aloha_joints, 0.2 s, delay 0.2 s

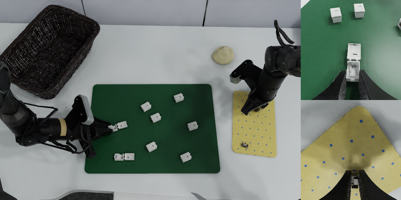R joints 2 115 -66 -2 44 -41, 353 -293 23, 0 0 -100, 70 -71 1, 10. L joints -3 123 -30 67 -54 2, 280 129 18, 29 -76 -58, -94 -35 0, 15. Camera -120 -2 866, 50 1 -86, 1 -100 -1
[-0.046, 2.142, -0.521, 1.165, -0.946, 0.033, 0.15, 0.042, 2.013, -1.150, -0.041, 0.764, -0.715, 0.10]

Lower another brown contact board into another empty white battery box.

[-0.183, 2.126, -0.403, 0.843, -1.011, 0.123, 0.12, 0.245, 1.988, -1.174, -0.032, 0.850, -0.160, 0.05]
